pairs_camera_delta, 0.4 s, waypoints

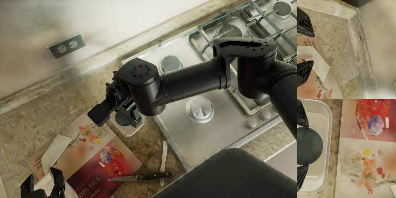R -88 69 837, -9 46 88, -74 -63 25, 74. L -317 220 675, -44 -46 77, 90 -26 36, 49. Camera 814, 0 -37 -93

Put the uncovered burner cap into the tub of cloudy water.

R: position x=+0 y=+3 z=+6 rotation rx=+0.0 ry=+0.0 rz=+0.0 grip=-17 | L: position x=+0 y=+0 z=+0 grip=+1
